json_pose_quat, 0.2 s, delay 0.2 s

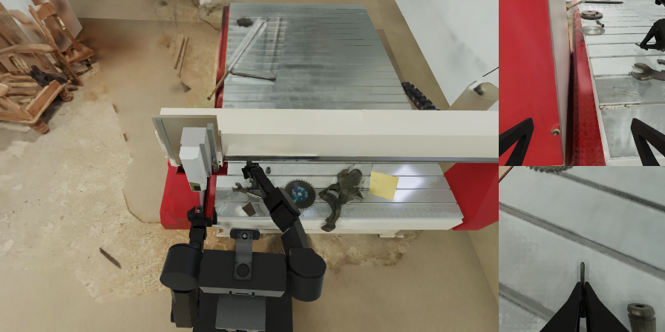R 668 23 20, 61 32 -73, 46 -89 0, 4. L 372 226 79, 94 -1 -35, -1 -100 0, 99. Camera -187 -18 1351, 55 2 -83, 5 -100 1
{"right": {"position": [0.668, 0.023, 0.020], "rotation": [0.088, -0.904, -0.220, -0.357], "gripper": 0.004}, "left": {"position": [0.372, 0.226, 0.079], "rotation": [0.000, 0.820, -0.004, 0.572], "gripper": 0.099}}

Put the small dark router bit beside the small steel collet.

{"right": {"position": [0.666, 0.031, 0.015], "rotation": [0.088, -0.905, -0.225, -0.351], "gripper": 0.000}, "left": {"position": [0.371, 0.228, 0.079]}}
